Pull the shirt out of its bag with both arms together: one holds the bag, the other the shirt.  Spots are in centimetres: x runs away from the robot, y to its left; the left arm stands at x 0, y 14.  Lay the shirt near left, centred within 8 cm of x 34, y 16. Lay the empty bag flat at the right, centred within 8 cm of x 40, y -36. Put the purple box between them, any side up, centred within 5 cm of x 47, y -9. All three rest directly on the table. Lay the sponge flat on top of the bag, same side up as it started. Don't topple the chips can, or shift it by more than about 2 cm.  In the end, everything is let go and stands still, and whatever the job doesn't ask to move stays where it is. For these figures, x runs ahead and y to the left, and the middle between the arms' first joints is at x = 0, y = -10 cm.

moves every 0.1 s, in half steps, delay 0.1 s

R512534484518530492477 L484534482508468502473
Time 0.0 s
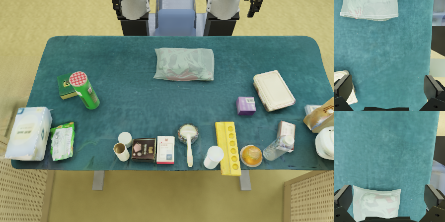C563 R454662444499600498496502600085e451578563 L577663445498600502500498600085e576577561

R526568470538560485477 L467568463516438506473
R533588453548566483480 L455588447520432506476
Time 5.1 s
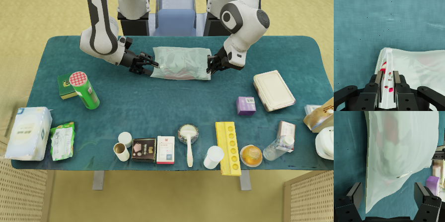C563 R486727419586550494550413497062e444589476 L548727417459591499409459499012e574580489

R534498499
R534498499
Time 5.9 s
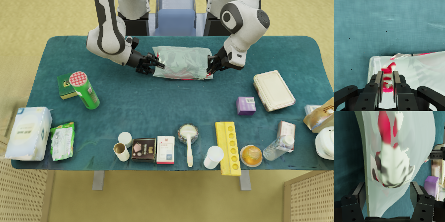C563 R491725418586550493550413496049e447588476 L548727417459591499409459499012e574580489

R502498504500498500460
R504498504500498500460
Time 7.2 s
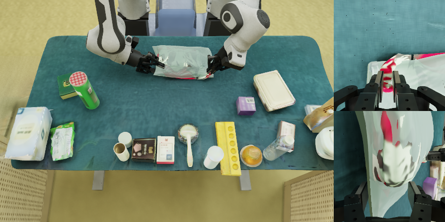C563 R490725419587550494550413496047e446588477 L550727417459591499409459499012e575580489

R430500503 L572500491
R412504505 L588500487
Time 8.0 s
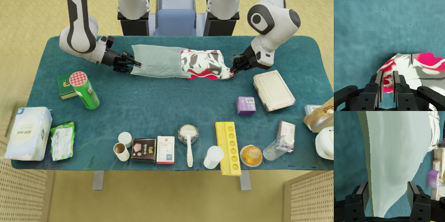C563 R461724418587549494549413496045e436590476 L579727420459591499409459499011e583579491

R424512479 L572498531
R422514479 L572498531
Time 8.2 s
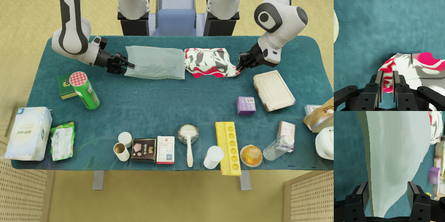C563 R455725417587549494549413496045e433592475 L587727423459591499409459499011e585579492

R420514481 L574498529
R424512485 L572498523
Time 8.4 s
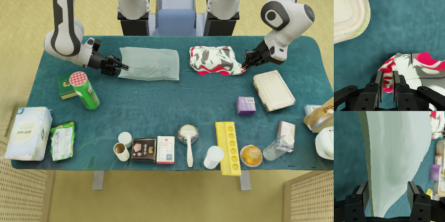C563 R447725415587549494549413496045e430594474 L594727426459591499409459499011e587579493

R428512491 L568498517
R444512495 L550498507
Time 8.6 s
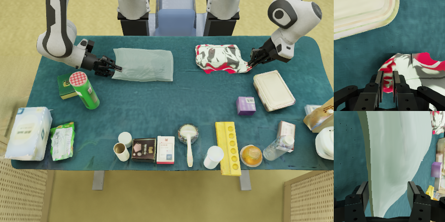C563 R441725414587549494549413496045e428596473 L601726428459591499409459499011e589579493

R456512497 L538500503
R474510498500500504514 L520500498500500500531
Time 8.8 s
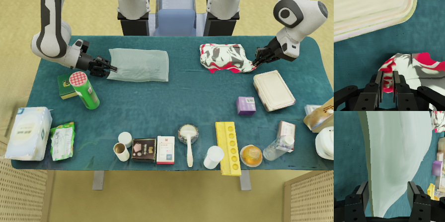C563 R437725414587548494548413496045e426597472 L604726428459591499409459499011e590579493

R482510498500500504514 L514500500500500500531
R488510500500500504514 L508500500500500500530
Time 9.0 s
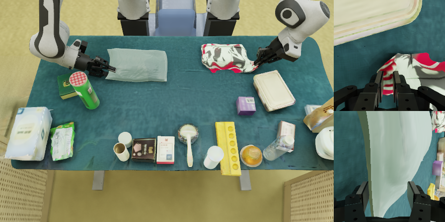C563 R436726414587550494550413496051e426597472 L605726428459591499409459498021e590579493

R492504500500502500509 L506502500500500498522
R494498498 L506502500500500498513
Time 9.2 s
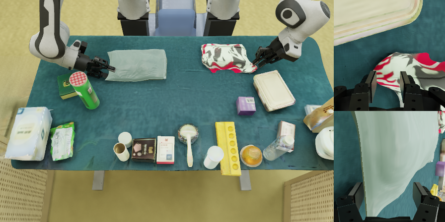C563 R436727414586550494550413496059e426598472 L605726428459591499409459498038e590579493

R494498498 L506502502
R496498498 L504500502
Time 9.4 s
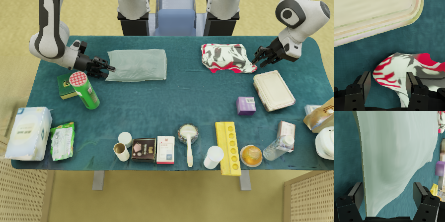C563 R435727414586550494550413496059e425598472 L605727428459591499409459498043e590579493

hold
hold
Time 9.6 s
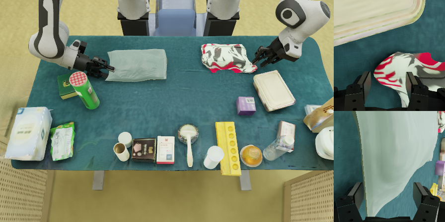C563 R435727414586550494550413496059e425598472 L606727428459591499409459498043e590579493

hold
hold
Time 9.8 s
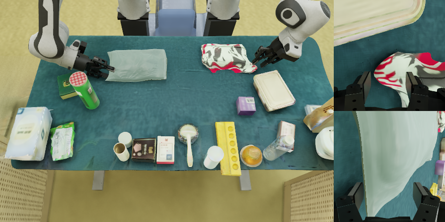C563 R435727414586550493550413496059e425598472 L606727428460591499409460498043e590579493

hold
hold
R470498500 L514478500
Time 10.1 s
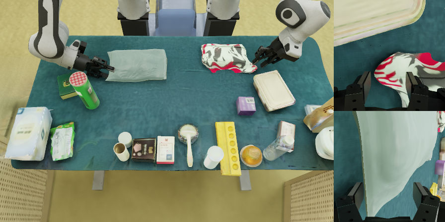C563 R435727414586550493550413496059e425598472 L606727428460591499409460498043e590579493

R440496499 L528456500
R426484501 L520426494500520498540
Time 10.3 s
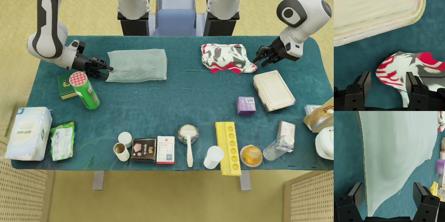C563 R429726413586550493550413496059e423599472 L609722428460592499408460499043e590578496

R438476501 L502414488500538492540
R454466495502490520525 L473448450498556486539
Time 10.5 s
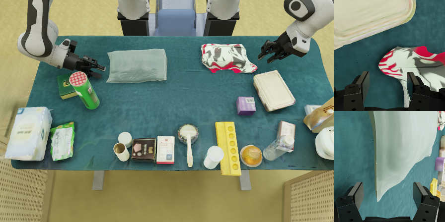C563 R423725413587549492549413496059e421599472 L610716427462592502408462509050e589576499

R456460489501484538525 L457488421494570482531
R448462479499476562523 L450516401494576482522
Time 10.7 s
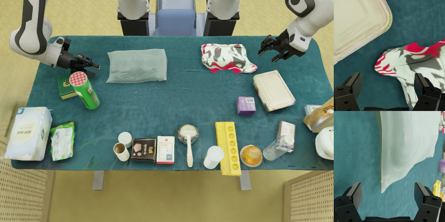C563 R416720412579561498561421499071e424595475 L605710419471595511413469538071e586576498

R434478479497472574514 L456510399492574482513
R412498475493472580506 L462496403488574486505
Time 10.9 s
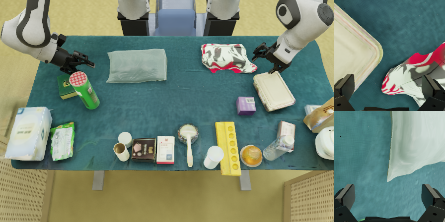C563 R411717410565576502575434506082e429591477 L600712411479597514422475558083e585579492

R402498472491472578500 L458498405486574488500
R404504476489476568500 L455508407484572490500
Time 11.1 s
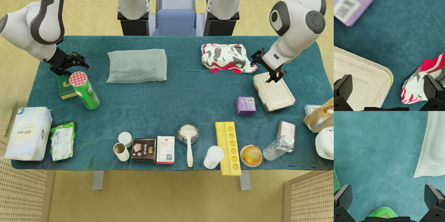C563 R401717406540591505590460517085e435588479 L596711400488598514441482579085e584581488

R422508481489478556500 L457514409482572490500
R446514489491484540500 L465518421484562494500
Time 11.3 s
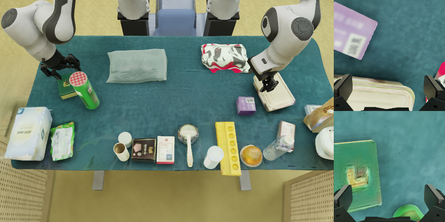C563 R390717402512599503595487529085e438587480 L590712388497600508472492596085e582584482

R462510491494490528500 L467522429486552498500
R482504496496494512500 L477518448492538500500
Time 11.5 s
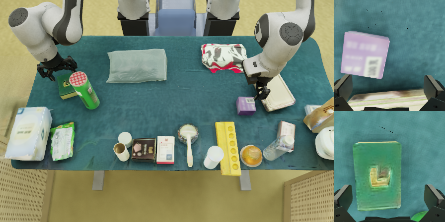C563 R386718402504600501595496532085e439587479 L587714382499600504488496599085e581586479

R494500498 L483514464494526500500
L494504484498512500500
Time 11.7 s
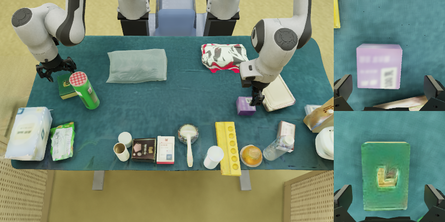C563 R385719401500600500594500533085e440587479 L585716377500600501503499600085e581589476

L498502496
hold
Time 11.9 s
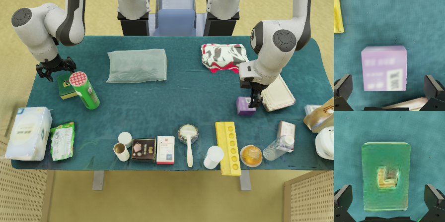C563 R385719401500600500594500533085e440587479 L585716376500600500503500600085e581589475

hold
hold
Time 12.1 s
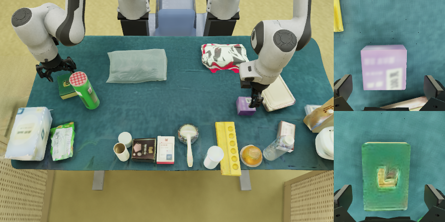C563 R385718401501600500594500533085e440587479 L584716376500600501503499600085e581589475

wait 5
R496530500500502502500 L502528494500496500500
R492558498502504502500 L504558488500490500500
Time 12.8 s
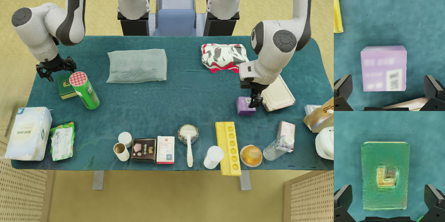C563 R385719401501600500594500533085e440587479 L584717376500600501503499600085e582590475

R492578498 L504578488498494500500
R494570494 L502574494
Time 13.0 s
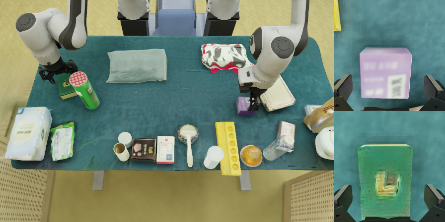C563 R384729402499600501595500532085e439591474 L585727375499600501499499600085e582594470

R498542494 L500544498
R498526496 L500528498
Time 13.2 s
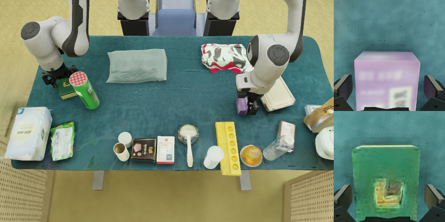C563 R384733401500600501595500532085e438594471 L585731375499600500499500600085e583597468

R498510496498500500460 L502508496500500500460
R498502498498500500460 L502500498500500500460
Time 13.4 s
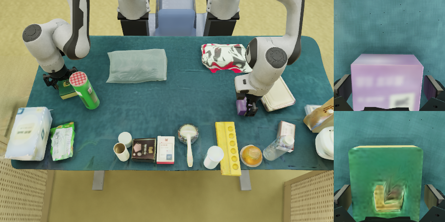C563 R384735401500600501595500532083e438595470 L585734375499600500500500600083e583598466

R498500500500500500460 L502496500500500500460
R500500500500500498460 L500496502500500500460
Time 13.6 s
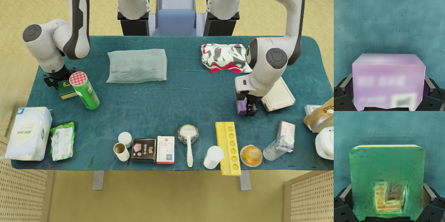C563 R384735401499600500595500532064e437595470 L585733374499600500499500600067e583598466

R500500500500500500460 L500498502500500500460
R498500500500500500460 L500498502500500500460
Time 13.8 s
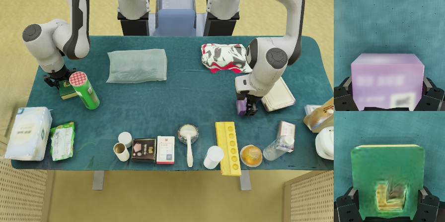C563 R384735401500600500595500532059e437595470 L585733374499600500499500600067e583598466

R500500500500500500460 L500498500500500500460
R500500500500500500460
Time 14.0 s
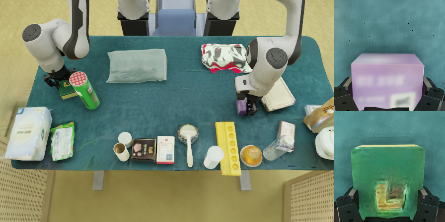C563 R384735401500600500595500532059e437595470 L585733375499600500499500600067e583598466

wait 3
R506466502 L494466504
R512432506 L488434508
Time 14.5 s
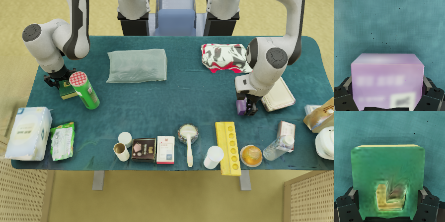C563 R384734401500600500595500532059e438593472 L585732375499600500499500600067e582596468

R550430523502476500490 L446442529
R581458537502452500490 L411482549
